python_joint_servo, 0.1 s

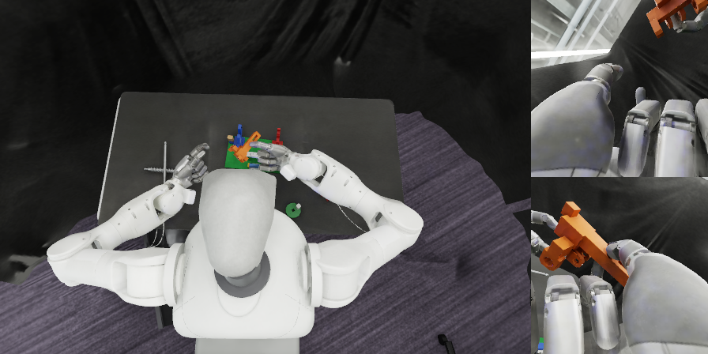R joints 46 -53 25 106 17 3 -16, 408 -11 261, 7 88 47, -27 -44 86, 14, tips -36 -87 193, -34 -107 192, -17 -77 100, 3 -78 93, 23 -84 83. L joints 25 -67 28 110 0 4 28, 402 140 221, 32 -78 54, 71 -18 -68, 33, tips -46 73 199, -44 115 198, -20 75 101, 1 77 96, 18 80 85. Camera -9 -42 1240, 30 -2 -95, -2 -100 1
right.servo_j([0.809, -0.927, 0.440, 1.851, 0.302, 0.057, -0.285])
right.gripper.move(0.014)
right.move_thumb(-0.036, -0.087, 0.193)
right.move_index(-0.034, -0.107, 0.192)
right.move_middle(-0.017, -0.077, 0.100)
right.move_ring(0.003, -0.078, 0.093)
right.move_little(0.023, -0.084, 0.083)
left.servo_j([0.436, -1.178, 0.494, 1.914, -0.001, 0.074, 0.486])
left.gripper.move(0.033)
left.move_thumb(-0.046, 0.073, 0.199)
left.move_index(-0.044, 0.115, 0.198)
left.move_middle(-0.020, 0.075, 0.101)
left.move_ring(0.001, 0.077, 0.096)
left.move_little(0.018, 0.080, 0.085)

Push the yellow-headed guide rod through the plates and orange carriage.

right.servo_j([0.827, -0.931, 0.431, 1.837, 0.230, 0.060, -0.278])
right.gripper.move(0.000)
left.servo_j([0.448, -1.207, 0.500, 1.909, -0.021, 0.032, 0.473])
left.gripper.move(0.036)
left.move_thumb(-0.046, 0.074, 0.198)
left.move_index(-0.043, 0.115, 0.198)
